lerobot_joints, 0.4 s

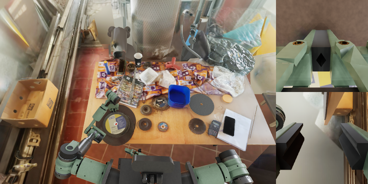R joints 81 -115 -106 -61 112 45 -52, 188 159 13, 35 94 0, -1 0 -100, 42. L joints 42 92 -73 -77 -20 114 -52, 529 294 22, 6 1 -100, 23 -97 0, 0. Camera -99 43 1364, 53 3 -85, 4 -100 -1
{"right_j1.pos": 81.3, "right_j2.pos": -115.2, "right_j3.pos": -106.5, "right_j4.pos": -60.8, "right_j5.pos": 112.3, "right_j6.pos": 45.3, "right_j7.pos": -52.4, "right_grip.pos": 56, "left_j1.pos": 41.9, "left_j2.pos": 92.5, "left_j3.pos": -72.9, "left_j4.pos": -77.0, "left_j5.pos": -20.2, "left_j6.pos": 114.5, "left_j7.pos": -51.9, "left_grip.pos": 0}

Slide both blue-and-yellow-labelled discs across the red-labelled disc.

{"right_j1.pos": 81.3, "right_j2.pos": -115.2, "right_j3.pos": -106.5, "right_j4.pos": -60.8, "right_j5.pos": 112.3, "right_j6.pos": 45.3, "right_j7.pos": -52.4, "right_grip.pos": 57, "left_j1.pos": 43.3, "left_j2.pos": 93.1, "left_j3.pos": -72.7, "left_j4.pos": -79.8, "left_j5.pos": -19.8, "left_j6.pos": 116.2, "left_j7.pos": -53.0, "left_grip.pos": 0}
